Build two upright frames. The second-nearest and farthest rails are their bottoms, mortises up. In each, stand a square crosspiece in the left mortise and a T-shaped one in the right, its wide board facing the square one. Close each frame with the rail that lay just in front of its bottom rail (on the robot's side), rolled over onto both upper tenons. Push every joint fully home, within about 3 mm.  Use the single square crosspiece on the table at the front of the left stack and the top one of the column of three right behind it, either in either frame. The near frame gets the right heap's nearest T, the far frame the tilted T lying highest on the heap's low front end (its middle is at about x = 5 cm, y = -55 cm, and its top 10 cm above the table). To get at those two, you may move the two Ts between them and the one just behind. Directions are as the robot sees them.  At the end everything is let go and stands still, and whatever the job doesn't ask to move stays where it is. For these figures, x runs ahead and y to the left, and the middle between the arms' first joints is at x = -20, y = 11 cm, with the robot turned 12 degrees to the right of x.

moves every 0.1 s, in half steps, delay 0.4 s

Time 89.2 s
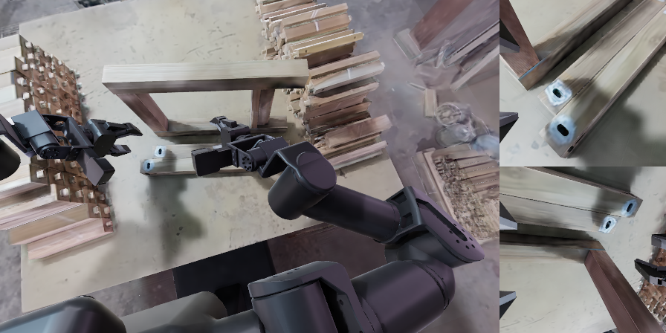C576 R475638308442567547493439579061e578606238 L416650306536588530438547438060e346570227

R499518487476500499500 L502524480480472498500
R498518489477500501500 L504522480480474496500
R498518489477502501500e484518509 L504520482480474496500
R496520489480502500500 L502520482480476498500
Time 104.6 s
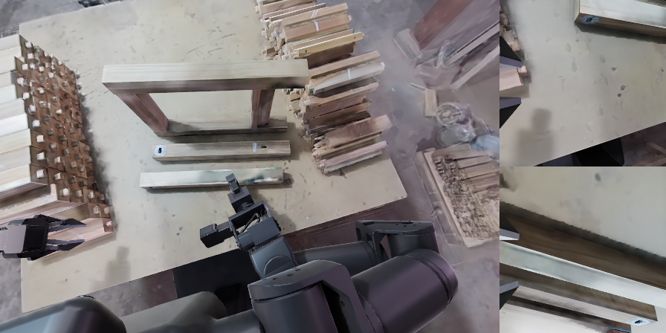C576 R486664281468568566466426559041e578609233 L391647241538592504508501400030e335579164

R529496506493502486489 L475506484
R532498505493504486493 L472506486500496498500
R532496505495504487500 L472506488500494498500
R532498505493502486500 L470508487500494498500
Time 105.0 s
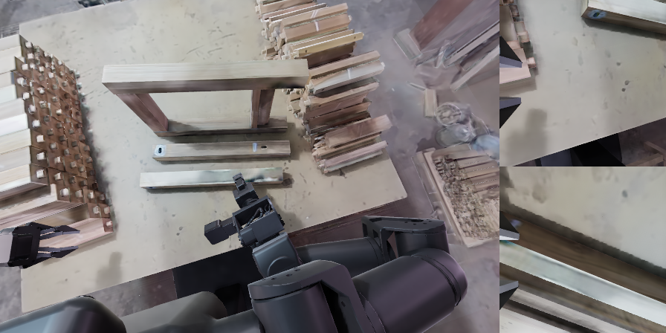C576 R493663281476575562458435563039e579606234 L387648237540591505510501400030e338581155

R532498505493502486500 L470506487500494498500
R533498507495504487500e506484499 L470506489498494498500
R531498507494504489500 L469508491498496498500
R534502503492506488500 L470508489500496498500
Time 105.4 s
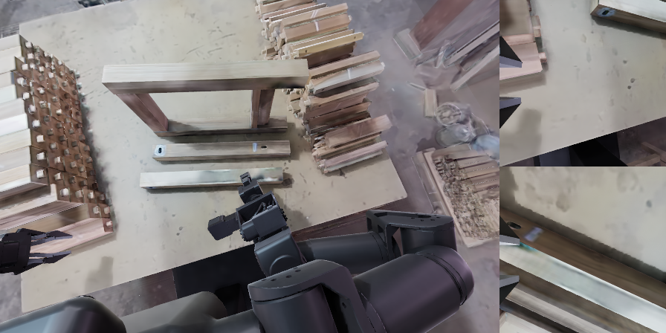C576 R498662282485580558454442567031e580603236 L382649234542591506512502401030e341583149

R534502501490504488500 L470508489500494498500
R534500505492504488500 L470508489500494498500
R532498505494504489500 L472506490
R532500505494504489500 L470506489500496498500
